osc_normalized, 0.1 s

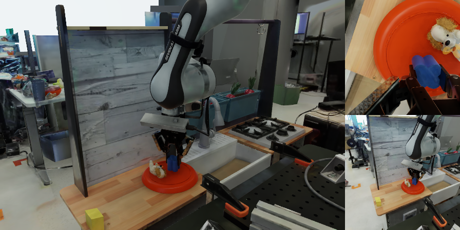R 616 28 57, 0 -1 -100, 86 51 0, 36. Camera 47 459 454, 76 -57 -32, -60 -80 0

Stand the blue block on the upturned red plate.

[0.000, 0.000, -0.018, 0.000, 0.000, 0.000, 1.00]
